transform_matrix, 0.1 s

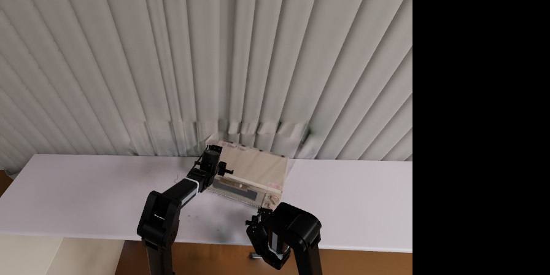R 299 -167 86, 88 -33 -35, 29 94 -17, 50. L 483 56 216, 74 -24 -62, 32 95 1, 26. Camera -94 71 1005, 69 4 -73, 2 -100 -3
right matrix: -0.383 0.285 0.879 0.299 -0.050 0.943 -0.328 -0.167 -0.922 -0.169 -0.347 0.086; gripper: 0.050
left matrix: -0.590 0.316 0.743 0.483 0.206 0.949 -0.240 0.056 -0.781 0.011 -0.625 0.216; gripper: 0.026

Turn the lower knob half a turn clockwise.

right matrix: -0.383 0.302 0.873 0.273 -0.040 0.939 -0.342 -0.170 -0.923 -0.166 -0.347 0.109; gripper: 0.071
left matrix: -0.547 0.317 0.774 0.472 0.187 0.948 -0.256 0.058 -0.816 0.005 -0.578 0.266; gripper: 0.062
